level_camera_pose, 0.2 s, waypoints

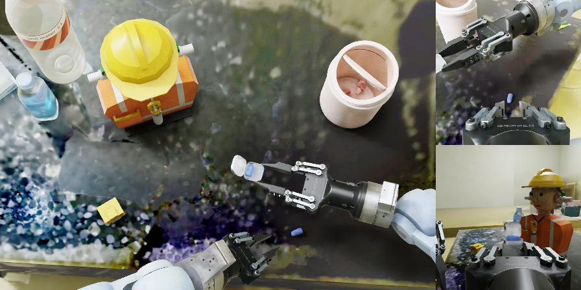R 85 1080 290, -95 10 29, 29 0 96, 34. L 102 1128 169, 63 68 37, 54 -4 -84, 26. Camera 1231, 0 95 31, 100 0 0
R521770322405510529529500596034 L526782292563568537554496416026

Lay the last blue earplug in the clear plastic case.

R521770322405510529529500596000 L532793298565570529541499409026
